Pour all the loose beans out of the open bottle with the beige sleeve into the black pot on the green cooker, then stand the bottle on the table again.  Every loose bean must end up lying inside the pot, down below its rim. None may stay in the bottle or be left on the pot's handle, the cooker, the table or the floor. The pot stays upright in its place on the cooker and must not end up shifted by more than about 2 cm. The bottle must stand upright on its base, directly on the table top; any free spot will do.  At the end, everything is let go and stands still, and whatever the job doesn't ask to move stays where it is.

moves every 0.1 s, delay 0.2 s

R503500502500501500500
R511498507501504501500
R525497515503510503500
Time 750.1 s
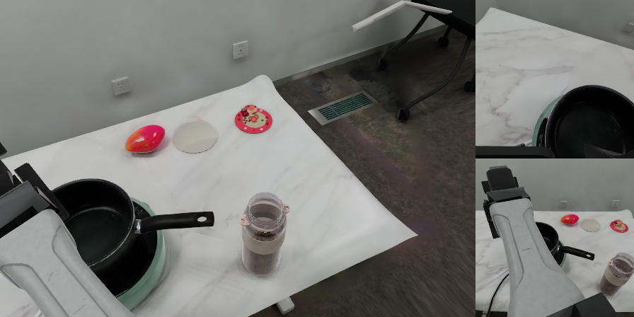C548 R416634328445568549566500575073

R541495522505516505500
R555498525507520506500
R566502525508524505500
R574503524509527505500
R580503520510529506500
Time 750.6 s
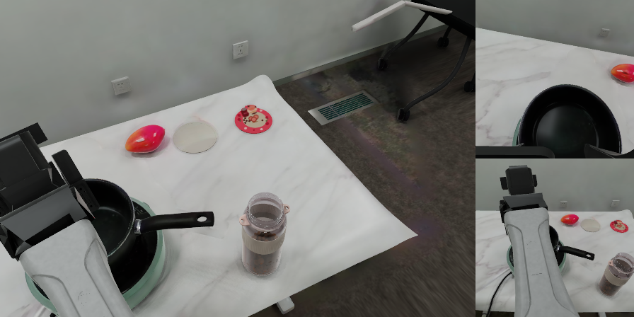C548 R429630335451560563579499562073

R584503514512532505500
R585505506514532504500
R583506499514532503500
R581508493514533502500
R575508488514531501500
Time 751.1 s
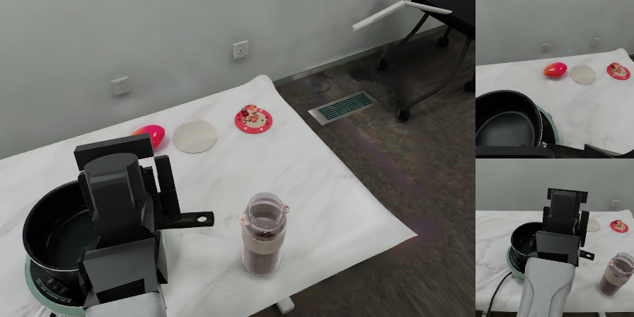C548 R464629341481544588598499522073

R567509484513529500500
R560510481512527499500
R550510481510524499500
R541511483508520499500
R531511487506515499500
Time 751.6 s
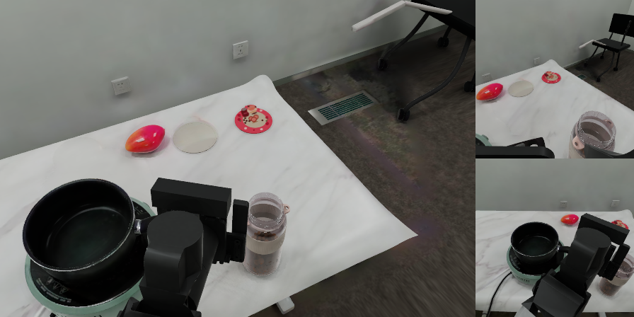C548 R494630334522524595598498478073

R521510492503510500500
R510512497500505501500
R504511501
R502511502
R501513502498501502500
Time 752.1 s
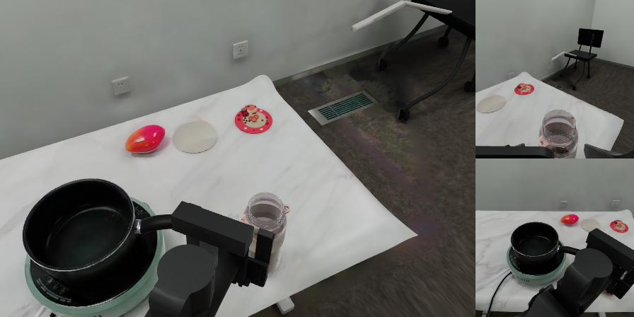C548 R504629329538514591592498461073

R501514501497501502500
R501514501497501502500
R501512500497501502500
R501508500
R500505500
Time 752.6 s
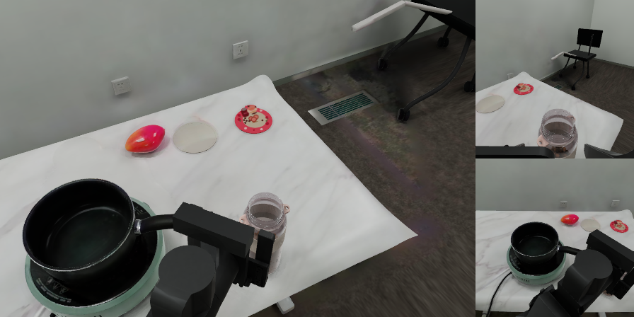C548 R504630329539514591592499461073

R500503500
R500503500
R499502501
hold
hold
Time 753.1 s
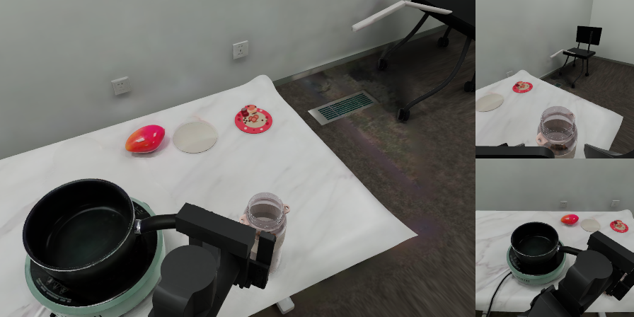C548 R504632329540516591592499460073

hold
hold
R506501507504500499500
R511502514507500497500
R515502521511499495500
R516497524514499494500
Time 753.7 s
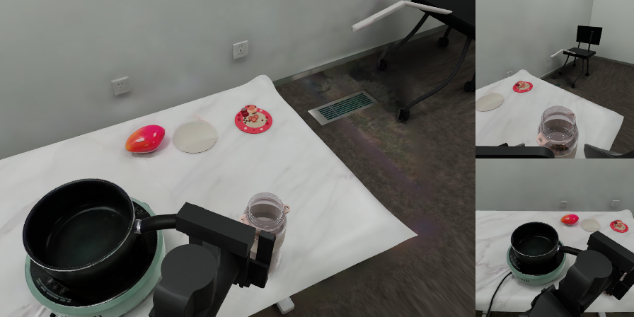C548 R505633330540516590592499460073

R515490528514498494500
R513485530513498494500
R511483528511498494500
R509485522510498495500
R507488517508499496500
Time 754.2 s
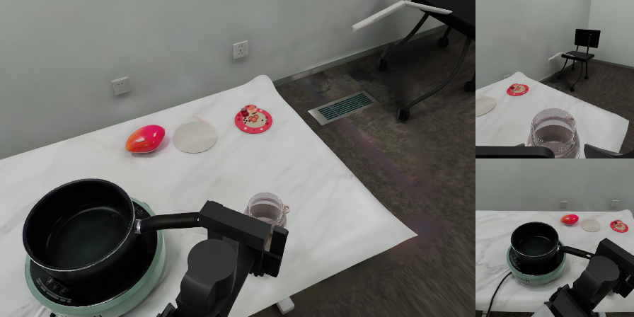C548 R511640339541512591591500459073

R505488513508499496500
R503490511507499496500
R503493509506499497500
R502493507505499497500
R501494507504499498500
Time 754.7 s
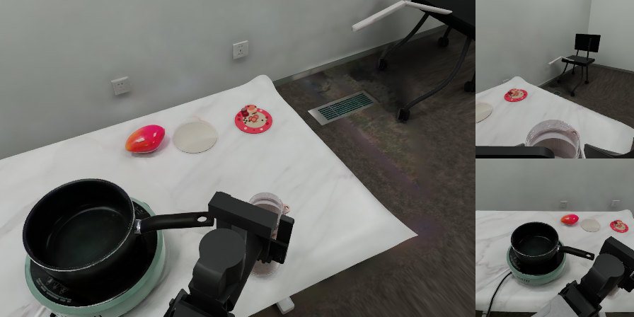C548 R514642344541508591591500459073

R501495506504499498500
R501498506503499498500
R500498505503499498500
R500496503503499498500
R500493502503499498500
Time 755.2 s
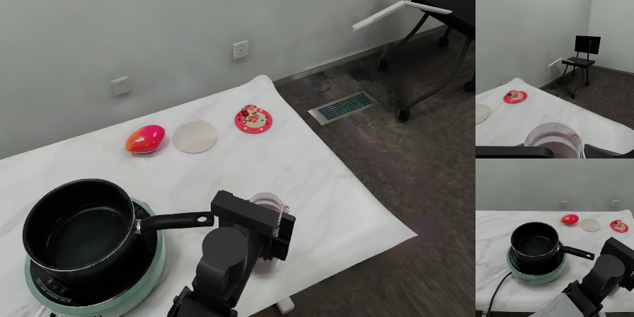C548 R514643347541507591591500459073

R500493502503499498500
R500494501502499499500
R500494501
R500495501
R499495501
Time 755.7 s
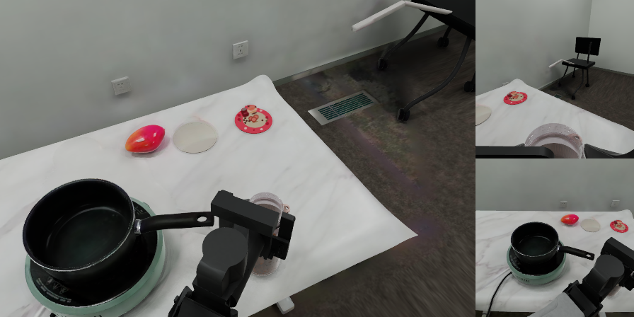C548 R514643347540505591591500460073

R499496501
R500496501
R500497500
R500497500
R500497500
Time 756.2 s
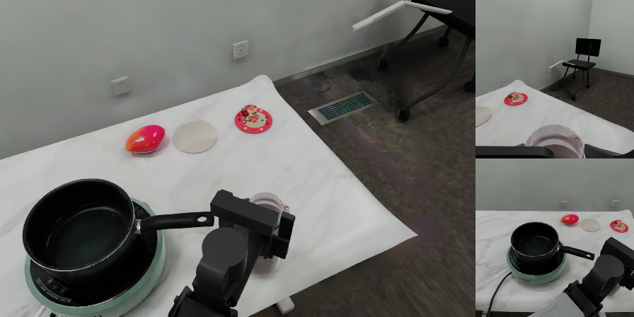C548 R514642347540505592592500460073

R500498500
R500498500
R500497500
R500498500
R501498500
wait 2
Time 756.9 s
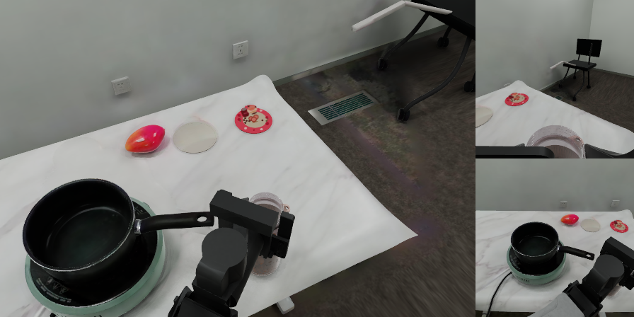C548 R514642347540504592592500460073

R501499500500500499460
R500499500500500499460
R500499500500500499460
R501499500501500500460
R501499500501500500460
R501499500500500499460
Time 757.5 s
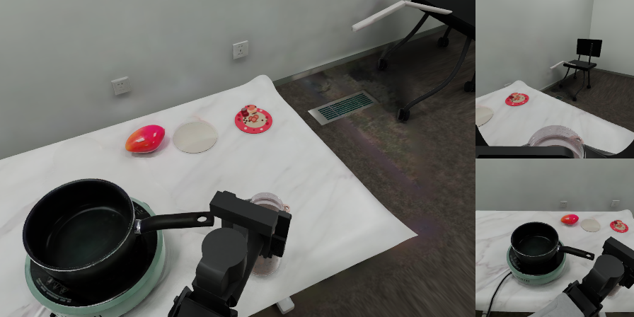C548 R514642347539504592592500461060

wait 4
R499484501500500498490
R498470501499499496490
R491461502497497489490
R485455503497495482490
R479462504495493478490
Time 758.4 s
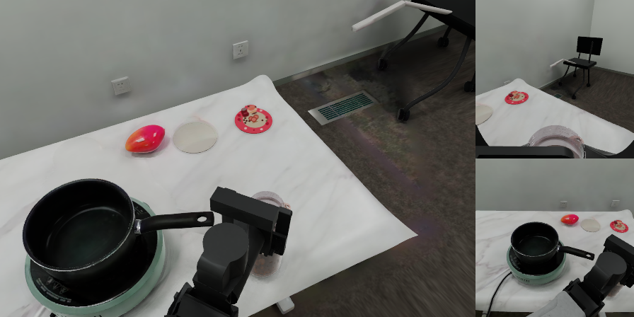C548 R514639348539506592592497461060

R480471503493494476490
R482478502491495475490
R482479501492495474490
R481476501493495473490
R480474500495495472490
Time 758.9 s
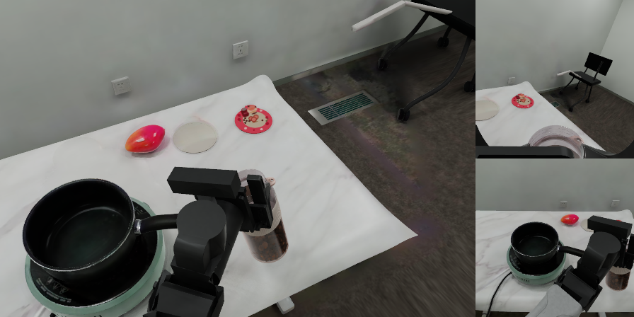C548 R506628350529504596592471474060

R479473500496495472490
R478475500496495472490
R477476500496495472490
R475477500496494471490
R472480501496494471490
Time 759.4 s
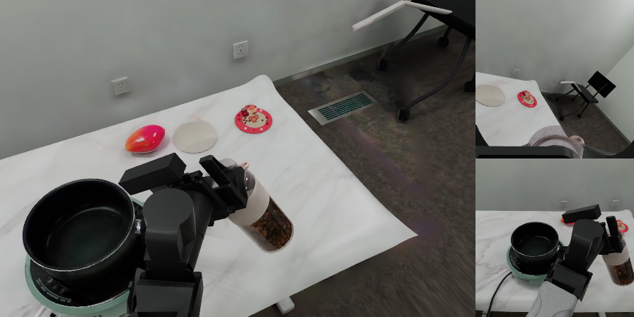C548 R495623352518506598581443489060

R471482501495494472490
R469485502495494472490
R468488501495494472490
R467491500495494471490
R465493500495495471490
